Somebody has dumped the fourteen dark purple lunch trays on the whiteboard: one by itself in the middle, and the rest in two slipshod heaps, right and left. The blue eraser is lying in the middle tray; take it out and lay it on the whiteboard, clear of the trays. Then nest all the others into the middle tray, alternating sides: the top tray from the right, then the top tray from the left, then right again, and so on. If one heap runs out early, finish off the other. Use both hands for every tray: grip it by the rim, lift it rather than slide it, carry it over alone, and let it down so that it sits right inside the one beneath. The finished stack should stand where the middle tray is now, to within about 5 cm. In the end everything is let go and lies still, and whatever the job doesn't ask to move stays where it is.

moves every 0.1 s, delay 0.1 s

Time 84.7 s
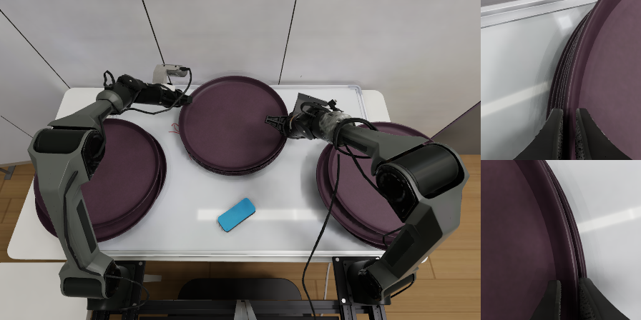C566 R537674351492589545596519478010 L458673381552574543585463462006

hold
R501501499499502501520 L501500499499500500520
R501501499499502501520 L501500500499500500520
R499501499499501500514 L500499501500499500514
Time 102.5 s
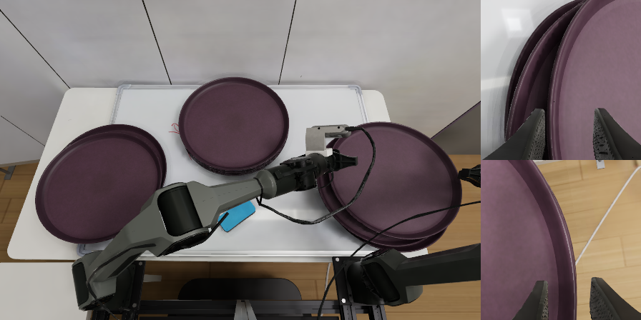C566 R650659306494590543598513488024 L565663323558567547581447476027

hold
hold
hold
hold
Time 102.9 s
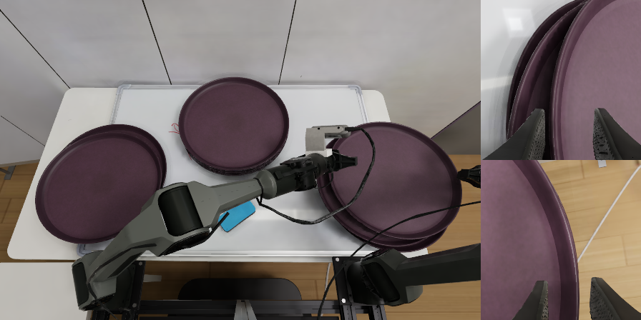C566 R650660306493590543598514488024 L565663323557567547581447476027

hold
R500505502 L502505502
R500510503 L503510503
R501513504 L504512503
R502511504 L503509503
R503509505 L504506503
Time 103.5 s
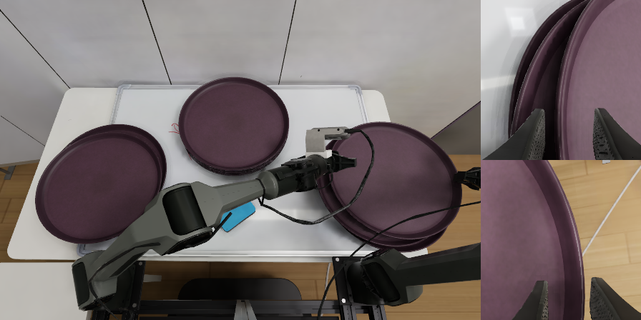C566 R649662305492590542598515488024 L565666324557568547582448476027

R503508506 L505505503
R503509507 L505505504
R502509507 L505506504
R502509507 L505505504
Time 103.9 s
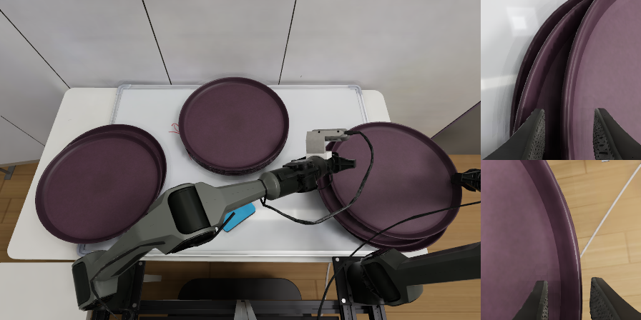C566 R649665306492591542598514488024 L566669324556568547582449476027

R502506506 L504502503
R502503506 L503499502
R502501505501500499494 L502497502500500498486
R502501505501500500494 L502497502500500498486
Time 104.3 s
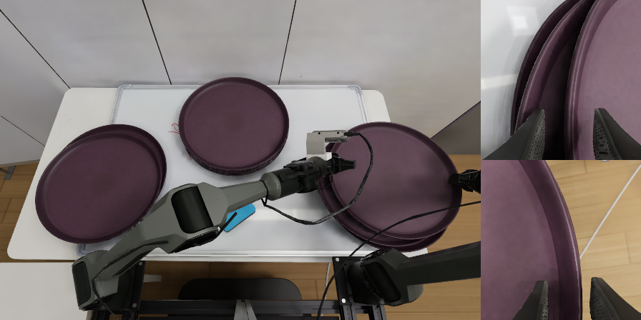C566 R649667306492591542598514488023 L567671324556568547582449476024

R502501505 L502497502500501498493
R502501505 L502498502
R502499505 L502498501
R503498504
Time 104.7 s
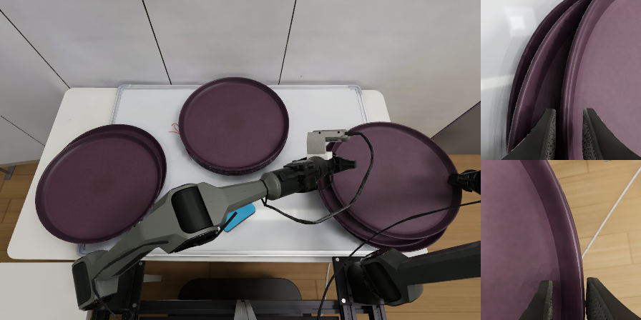C566 R649667306491590542598515488019 L567670324557567547582448476014

R503498503501501499481 L501500500500500499486
R502499501500501499481 L501500500500500499486
R500500500500500500489
R500500500500500500489
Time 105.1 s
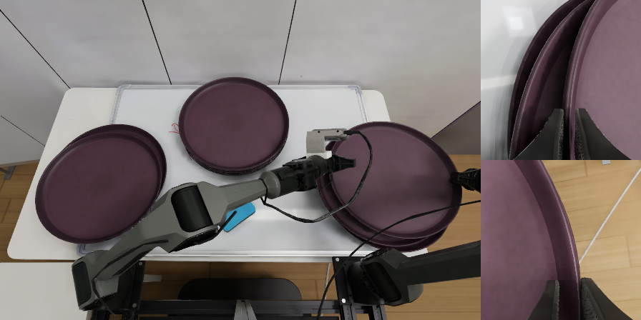C566 R649667307492590543598515488012 L567670325557567547581447476005

R500500500500500500489
hold
hold
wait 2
R500493500 L500492499
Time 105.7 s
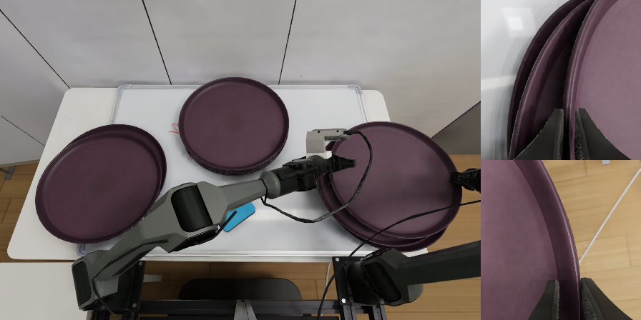C566 R650667307492590543598515488012 L567670325557567547581447476005

R500485500 L500484499
R496478501 L496475501500500501496
R494472503 L492466503
R481474508501501502490 L479463509503500504496
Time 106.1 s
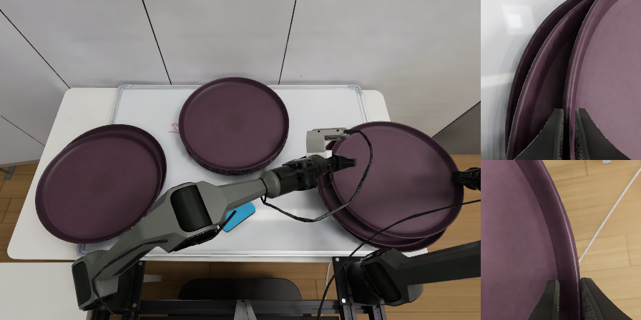C566 R649665307491590542598515489012 L567669325558567546581447477005

R470479513502501503490 L468464514503500505496
R455488519502502504490 L454473522503501505496
R443495521502503504490 L445481528503503504496
R440497523502504502490 L443487531503504502496
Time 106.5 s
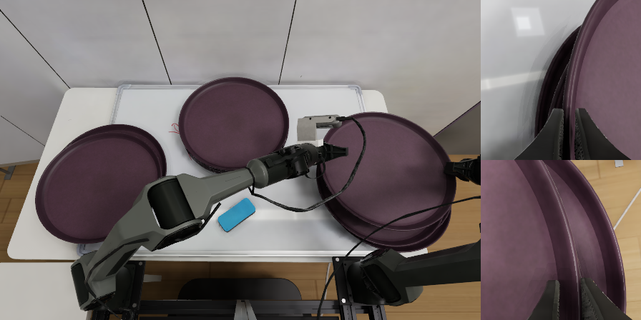C566 R639660312488590542598518489012 L556661330555569547583450476005

R441496522502505501490 L445490532503505501496
R449495518501505500490 L453490528503505500496
R456495515501505500490 L459490525503505500496
R462495512501505500490 L465491522503504500496
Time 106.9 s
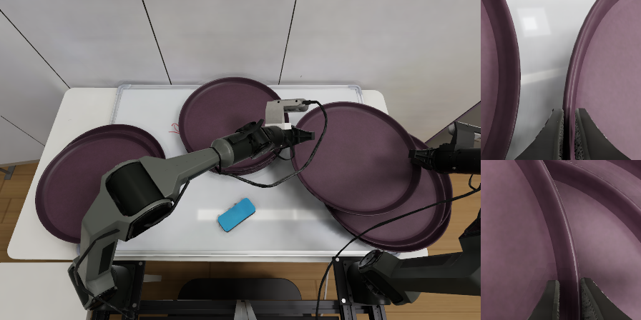C566 R618660320489589543597520485012 L536660341555570545583452473005

R466495510501505500490 L467492520502504500496
R467495509501505500490 L468492520502504500496
R467495510501505500490 L468493520502505500496
R463495511501506500490 L466493521502505500496
